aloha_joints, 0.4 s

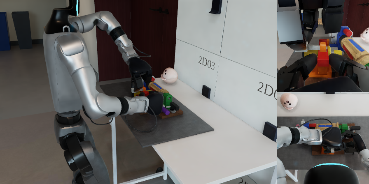R joints -14 -36 39 7 35 0 -10, 296 -36 80, 2 100 -6, 100 -2 1, 17, tips -14 74 125, -15 99 124, -50 44 59. L joints -98 34 -125 4 3 -14 29, 260 -7 96, -7 1 -100, -8 -100 0, 13, tips 7 73 122, 9 93 127, 46 41 54. Camera -90 -920 514, 34 85 -40, 93 -37 1
[-1.703, 0.593, -2.185, 0.071, 0.046, -0.240, 0.499, 0.14, 0.007, 0.073, 0.122, 0.009, 0.093, 0.127, 0.046, 0.041, 0.054, -0.238, -0.633, 0.677, 0.118, 0.605, 0.003, -0.182, 0.18, -0.014, 0.074, 0.125, -0.015, 0.099, 0.124, -0.050, 0.044, 0.059]

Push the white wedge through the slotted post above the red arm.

[-1.697, 0.583, -2.176, 0.116, -0.011, -0.261, 0.474, 0.00, 0.007, 0.073, 0.121, 0.009, 0.093, 0.127, 0.046, 0.041, 0.054, -0.239, -0.632, 0.677, 0.118, 0.605, 0.003, -0.182, 0.00, -0.014, 0.074, 0.125, -0.015, 0.099, 0.124, -0.050, 0.044, 0.058]
